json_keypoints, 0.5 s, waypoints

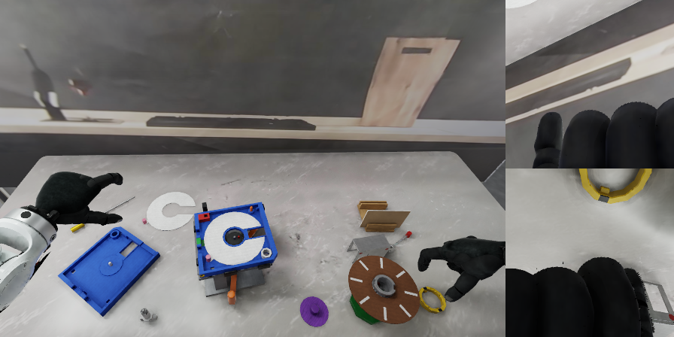R 354 -444 96, -41 49 -77, -90 -10 42, 69, tips -24 -107 192, -8 -196 204, 2 -129 114, 45 -151 89, 21 -128 75. L 474 315 225, 38 -36 -85, 92 17 34, 69, tips -52 114 210, -45 193 197, -16 130 115, -2 131 104, 11 127 97. Camera 86 -10 711, 72 0 -70, 1 -100 1
{"right": {"points": [402.6, -502.5, 189.1, 393.9, -439.9, 77.9, 313.7, -448.4, 114.7], "thumb": [-24.1, -107.0, 192.1], "index": [-7.5, -195.9, 204.0], "middle": [2.0, -129.4, 113.8], "ring": [44.7, -150.8, 88.9], "little": [21.0, -127.6, 74.9]}, "left": {"points": [428.4, 358.3, 326.7, 515.3, 322.9, 239.8, 433.4, 307.7, 209.3], "thumb": [-51.6, 114.2, 209.8], "index": [-45.0, 192.6, 197.5], "middle": [-16.1, 130.4, 115.4], "ring": [-2.1, 131.3, 104.1], "little": [11.4, 127.2, 97.5]}}

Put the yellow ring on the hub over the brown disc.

{"right": {"points": [377.8, -468.1, 204.4, 398.5, -436.9, 81.5, 319.2, -481.6, 90.9], "thumb": [-23.5, -107.5, 192.0], "index": [-7.0, -195.2, 203.9]}, "left": {"points": [428.4, 358.5, 326.8, 516.3, 323.1, 240.2, 432.8, 307.6, 209.1], "thumb": [-51.0, 114.4, 209.9], "little": [11.4, 127.2, 97.4]}}
